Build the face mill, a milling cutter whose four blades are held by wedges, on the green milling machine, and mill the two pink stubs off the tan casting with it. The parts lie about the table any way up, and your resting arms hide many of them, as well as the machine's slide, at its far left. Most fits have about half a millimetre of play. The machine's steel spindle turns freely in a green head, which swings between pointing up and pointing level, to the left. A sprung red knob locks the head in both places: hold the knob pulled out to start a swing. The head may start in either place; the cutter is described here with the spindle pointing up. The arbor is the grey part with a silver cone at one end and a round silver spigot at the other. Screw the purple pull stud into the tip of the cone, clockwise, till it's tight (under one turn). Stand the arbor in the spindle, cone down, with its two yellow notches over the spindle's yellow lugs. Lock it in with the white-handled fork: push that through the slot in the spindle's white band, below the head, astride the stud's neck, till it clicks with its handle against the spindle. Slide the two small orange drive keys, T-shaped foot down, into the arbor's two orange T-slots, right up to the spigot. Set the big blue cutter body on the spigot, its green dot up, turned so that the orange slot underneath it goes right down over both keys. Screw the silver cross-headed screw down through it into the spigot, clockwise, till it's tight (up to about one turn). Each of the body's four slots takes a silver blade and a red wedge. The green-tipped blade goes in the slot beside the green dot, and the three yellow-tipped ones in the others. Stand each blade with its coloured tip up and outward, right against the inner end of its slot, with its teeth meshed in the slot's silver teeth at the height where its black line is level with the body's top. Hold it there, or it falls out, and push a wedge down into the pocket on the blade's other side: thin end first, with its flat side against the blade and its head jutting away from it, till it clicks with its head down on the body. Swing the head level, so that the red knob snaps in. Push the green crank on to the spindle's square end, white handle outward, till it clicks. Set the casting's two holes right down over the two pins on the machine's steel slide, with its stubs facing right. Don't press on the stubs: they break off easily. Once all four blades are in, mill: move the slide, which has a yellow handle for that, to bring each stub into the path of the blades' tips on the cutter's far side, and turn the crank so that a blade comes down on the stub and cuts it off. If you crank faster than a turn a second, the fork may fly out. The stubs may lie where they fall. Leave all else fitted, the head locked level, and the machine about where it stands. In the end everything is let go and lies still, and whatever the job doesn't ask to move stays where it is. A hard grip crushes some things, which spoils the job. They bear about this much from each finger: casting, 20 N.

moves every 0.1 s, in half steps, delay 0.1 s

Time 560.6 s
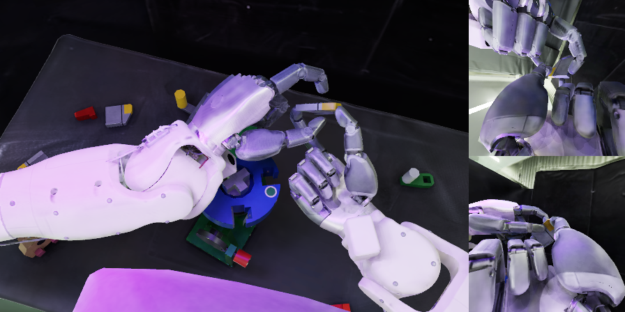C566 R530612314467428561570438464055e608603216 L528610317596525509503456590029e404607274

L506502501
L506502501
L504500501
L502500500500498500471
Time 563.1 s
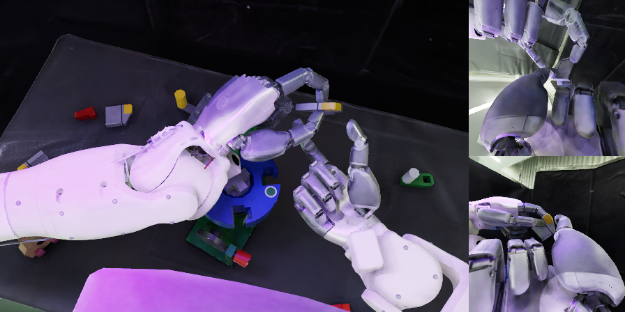C566 R531616311467428561570438464073e609603214 L530610317596525509503456590007e406607275

R503504497 L476500495502502508496
L472500494502502510496
L472500496503504512496
L472500496503504512496
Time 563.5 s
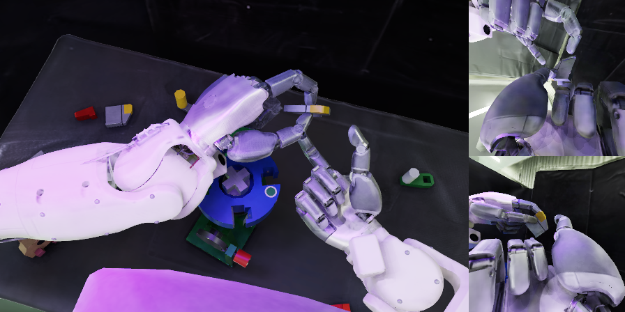C566 R532617310467428561570438464073e609604213 L525610316595531508507456589007e401604273

L474500494503504512496
L481500496502502508496
L479500497502502508496
L474500494500504510496
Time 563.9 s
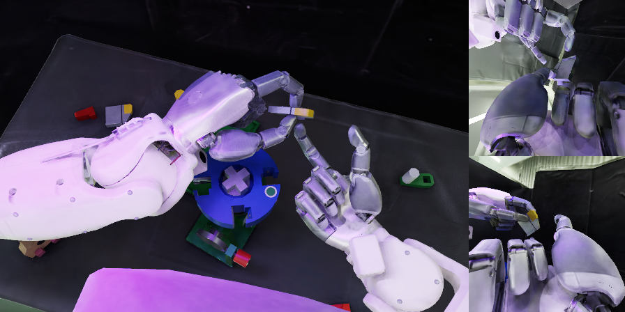C566 R532617309467428561570438464073e609604213 L520610315592538506513455588007e396601270

L472500494500504510496
L472500496500504510496
L472498496500504510496
L472498494500504510496
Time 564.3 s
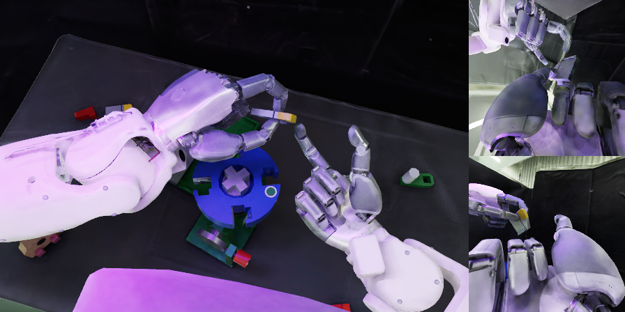C566 R532617309467428561570438464073e609604213 L514610313589545503519456588007e391597267

L478500495500502508496
L479500497500502508496
L474500495500504510496
L472500494500504510496
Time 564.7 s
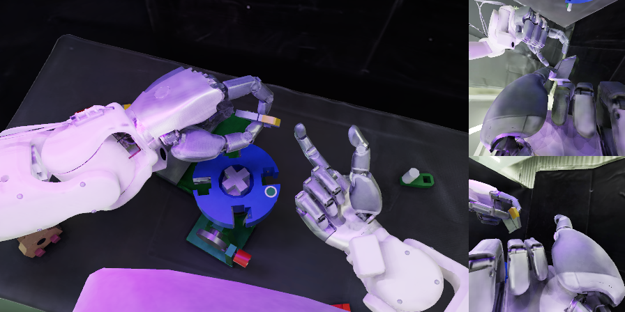C566 R532617309467428561570438464073e609604213 L510610312586550502523458588007e387594264

L472498494498504511496
L472498494498504511496
L472500494498504511496
L478500495500502508496
